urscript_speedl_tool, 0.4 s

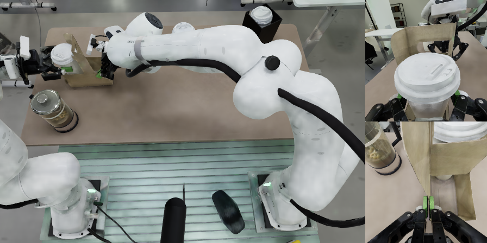R -319 802 569, -69 71 -8, -12 0 99, 2. L -424 760 602, 95 15 27, 27 2 -96, 77. Camera 886, 1 91 41, 100 -1 0

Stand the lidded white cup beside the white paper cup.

speedl(in_tool([0.000, 0.000, 0.000, 0.00, 0.00, 0.00]), a=5) # right
rq_move(255) # right
speedl(in_tool([0.110, -0.006, -0.028, 0.01, 0.04, 0.03]), a=5) # left
rq_move(16) # left
